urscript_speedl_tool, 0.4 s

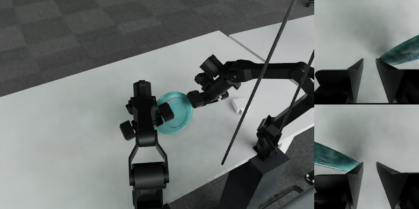R 164 770 791, -45 86 22, 78 26 57, 30. L -29 774 681, 6 87 49, 90 -27 35, 31. Camera 871, 0 70 72, 100 0 0

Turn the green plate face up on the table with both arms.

speedl(in_tool([0.061, 0.011, 0.033, 0.07, 0.96, -0.52]), a=5) # right
rq_move(156) # right
speedl(in_tool([0.062, -0.013, 0.035, -0.07, 0.96, 0.52]), a=5) # left
rq_move(153) # left
